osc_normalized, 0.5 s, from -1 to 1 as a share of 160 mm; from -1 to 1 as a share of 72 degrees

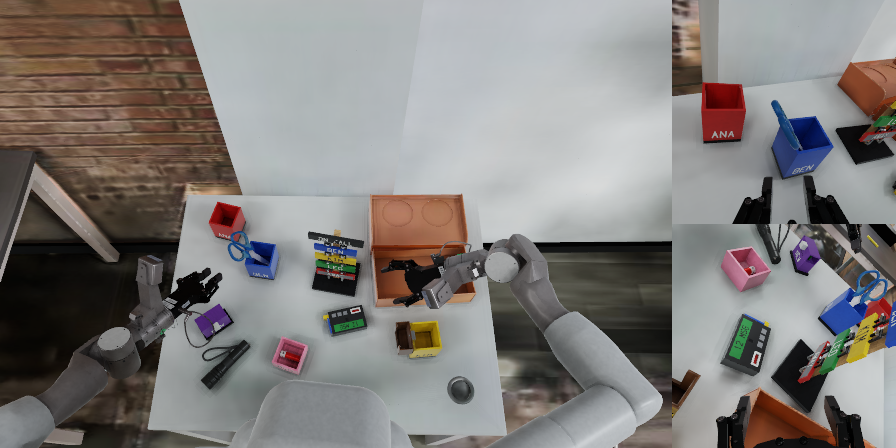R 408 -146 123, -3 82 -58, 78 38 50, 70. L 418 268 137, 75 -52 -40, -44 -85 28, 28. Camera 15 -21 1214, 45 1 -89, 2 -100 0

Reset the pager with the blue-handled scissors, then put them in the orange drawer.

[0.000, 0.000, 0.000, 0.000, 0.000, 0.000, -1.00, 0.212, -0.105, -0.023, -0.170, 0.227, 0.156, 0.17]
